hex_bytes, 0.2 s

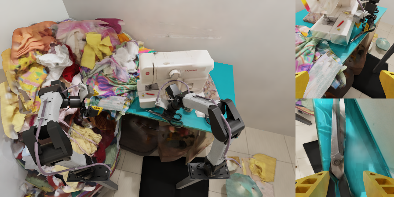R 123 853 468, -31 94 15, 33 -4 94, 42. L -239 670 432, 83 45 33, 38 -1 -93, 93. Camera 888, 1 83 56, 100 -2 0

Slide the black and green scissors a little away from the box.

7FF7F880E7FC7F17F989D80080080080080080000E
